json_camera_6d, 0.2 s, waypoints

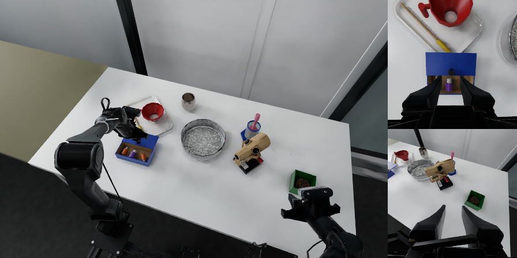R 330 217 724, -6 -24 97, 100 -8 4, 34. L -257 36 991, 7 38 92, 96 24 -17, 39. Camera 928, -1 -58 -82
{"right": {"position": [0.330, 0.217, 0.724], "rotation": [-0.064, -0.967, -0.248, 0.996, -0.077, 0.045], "gripper": 0.034}, "left": {"position": [-0.257, 0.036, 0.991], "rotation": [0.281, -0.896, 0.343, 0.957, 0.235, -0.169], "gripper": 0.039}}

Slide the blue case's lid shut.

{"right": {"position": [0.329, 0.217, 0.724], "rotation": [-0.058, -0.971, -0.232, 0.997, -0.070, 0.044], "gripper": 0.034}, "left": {"position": [-0.255, 0.046, 1.009], "rotation": [0.281, -0.895, 0.345, 0.957, 0.236, -0.168], "gripper": 0.041}}
